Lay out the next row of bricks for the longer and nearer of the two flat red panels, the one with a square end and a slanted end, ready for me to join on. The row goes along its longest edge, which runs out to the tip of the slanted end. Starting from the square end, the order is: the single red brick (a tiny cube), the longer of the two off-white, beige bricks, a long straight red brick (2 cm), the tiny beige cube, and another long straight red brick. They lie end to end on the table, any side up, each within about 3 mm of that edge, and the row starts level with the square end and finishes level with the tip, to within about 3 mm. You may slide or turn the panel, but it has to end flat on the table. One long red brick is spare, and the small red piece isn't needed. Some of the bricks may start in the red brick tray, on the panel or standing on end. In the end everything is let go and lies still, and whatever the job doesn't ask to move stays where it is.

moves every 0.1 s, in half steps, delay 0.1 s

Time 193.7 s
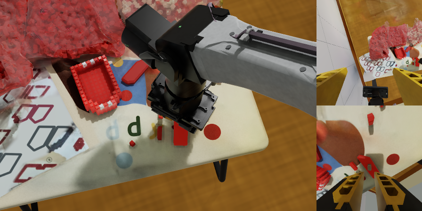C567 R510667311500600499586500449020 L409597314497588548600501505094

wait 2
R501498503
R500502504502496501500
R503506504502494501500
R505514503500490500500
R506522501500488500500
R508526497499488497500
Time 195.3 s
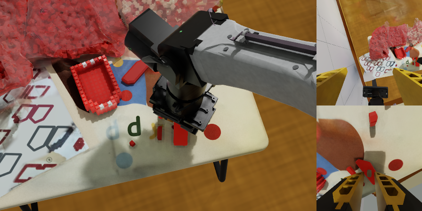C567 R510671312500600499588500452020 L409597314497588548600501505094

hold
hold
hold
hold
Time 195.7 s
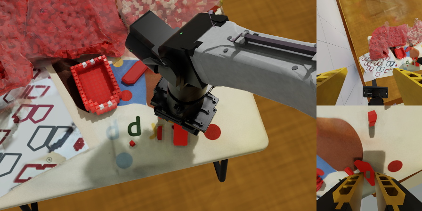C567 R511671312501600500588499453020 L409597314497588548600501505094

R498498499500500500487
R500498500500500500487
R501498498500500500495
hold
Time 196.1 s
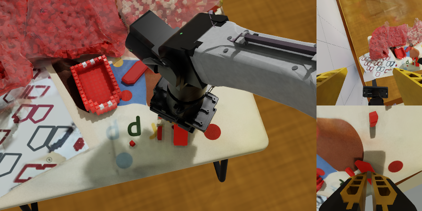C567 R511671312500600500588500453007 L409597314497588548600501505094

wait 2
R500498500500500500508
hold
R492480507503500504500
R485460515507500508500
R480442521510500512500
R477424522511500513500
R468422517511494513500
R462426512511488513500
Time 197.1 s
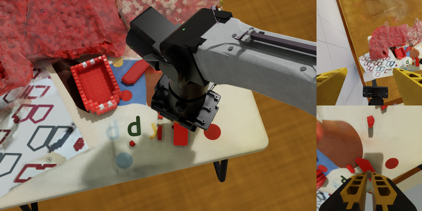C567 R511668312500600500589500454007 L409597314497588548600501505094

R457442496511472510500
R448450479509456509500
R440454468509442509500
R436456466509434509500
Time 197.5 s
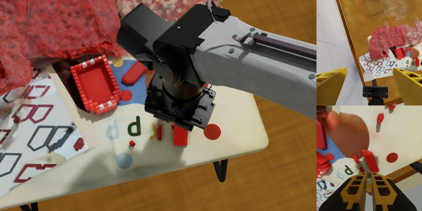C567 R508663309499600501594501466007 L409597314497588548600501505094

R454490467504444505500
R472526467498454499500
R488534480496472498500
R495540488497484496500
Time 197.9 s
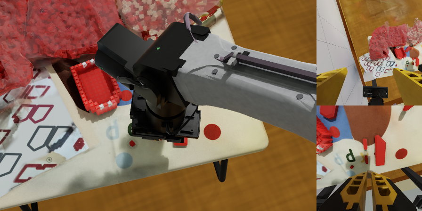C567 R503663302499600501600501492007 L409597314497588548600501505094

R495532493496492498500
R494526495496494498500
R491518495
R491516495
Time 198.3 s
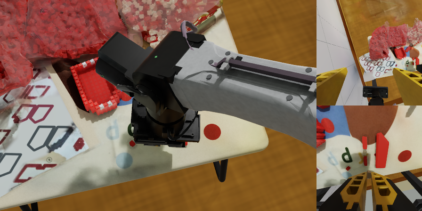C567 R503667302500600500600500496007 L409597314497588548600501505094

R491512495
R491510495
R490510497
R490510497
R490510497
R490504497
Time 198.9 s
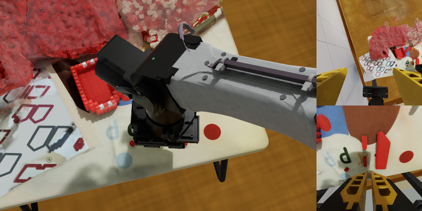C567 R503668301501600500600499497007 L409597314497588548600501505094

R492498498
R495498502
R495498502
R495498502
R495496502
R495496502
R495496502
